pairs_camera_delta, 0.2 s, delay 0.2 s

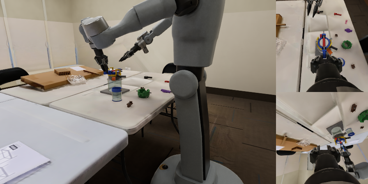R -135 -247 1407, -73 66 -20, 40 17 -90, 39. L -209 -133 1174, 23 80 55, 83 13 -55, 18. Camera 371, 0 -96 -29

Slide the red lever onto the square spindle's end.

R: position x=+112 y=+13 z=+143 rotation rx=-0.9 ry=+38.1 rz=-6.7 grip=+1 | L: position x=+0 y=+3 z=-1 rotation rx=-0.4 ry=-0.7 rz=-0.8 grip=-18
